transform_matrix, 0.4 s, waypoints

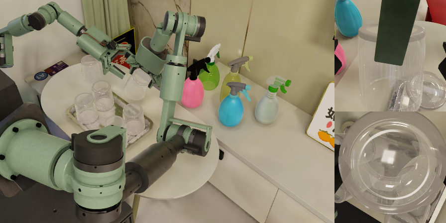R 472 -34 195, 6 43 -90, 24 -88 -41, 66. L 460 6 220, 23 -88 -42, -97 -26 0, 74. Camera -176 -764 1044, 50 47 -72, 69 -73 0
right matrix: 0.969 0.240 0.057 0.472 0.192 -0.880 0.434 -0.034 0.154 -0.410 -0.899 0.195; gripper: 0.066
left matrix: 0.105 -0.967 0.233 0.460 -0.410 -0.255 -0.875 0.006 0.906 -0.004 -0.423 0.220; gripper: 0.074

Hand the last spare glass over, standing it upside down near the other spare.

right matrix: 0.969 0.240 0.055 0.473 0.193 -0.880 0.435 -0.035 0.153 -0.411 -0.899 0.196; gripper: 0.057
left matrix: 0.098 -0.967 0.234 0.463 -0.412 -0.254 -0.875 -0.004 0.906 -0.011 -0.424 0.210; gripper: 0.075
